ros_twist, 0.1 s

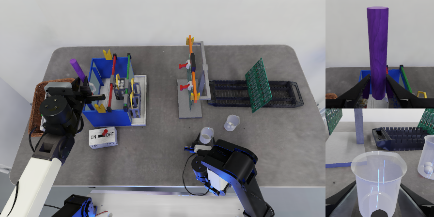R 313 -152 32, 97 -15 -19, -15 -99 0, 48. L 372 286 345, 98 4 -18, 4 -100 0, 18. Camera -7 5 870, 47 4 -88, 4 -100 -2

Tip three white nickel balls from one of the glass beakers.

right_twist: {linear: {x: 0.000, y: 0.000, z: 0.000}, angular: {x: 0.00, y: 0.00, z: 0.00}}
right_gripper: {position: 0.074}
left_twist: {linear: {x: 0.000, y: 0.000, z: 0.000}, angular: {x: 0.00, y: 0.00, z: 0.00}}
left_gripper: {position: 0.000}
